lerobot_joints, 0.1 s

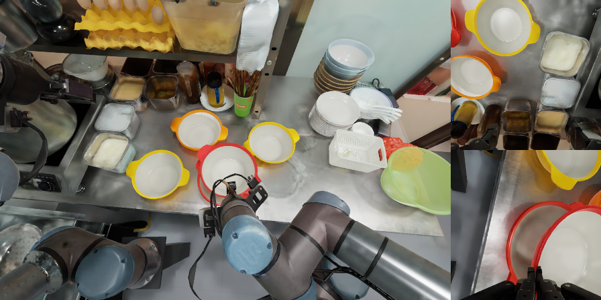R joints 136 -117 144 -137 -105 127, 193 -19 171, 43 4 -90, 90 10 43, 3. L joints 72 -125 112 -103 -82 -15, 380 362 426, 48 -1 -88, 0 100 -1, 87. Camera 74 3 769, 44 -1 -90, -1 -100 0
{"right_j1.pos": 135.6, "right_j2.pos": -117.1, "right_j3.pos": 143.8, "right_j4.pos": -137.3, "right_j5.pos": -105.5, "right_j6.pos": 127.3, "right_grip.pos": 4, "left_j1.pos": 72.3, "left_j2.pos": -125.4, "left_j3.pos": 111.7, "left_j4.pos": -103.5, "left_j5.pos": -81.9, "left_j6.pos": -15.4, "left_grip.pos": 99}

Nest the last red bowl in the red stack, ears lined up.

{"right_j1.pos": 142.0, "right_j2.pos": -106.7, "right_j3.pos": 147.1, "right_j4.pos": -149.0, "right_j5.pos": -108.5, "right_j6.pos": 135.1, "right_grip.pos": 0, "left_j1.pos": 72.3, "left_j2.pos": -125.4, "left_j3.pos": 111.7, "left_j4.pos": -103.5, "left_j5.pos": -81.9, "left_j6.pos": -15.4, "left_grip.pos": 99}
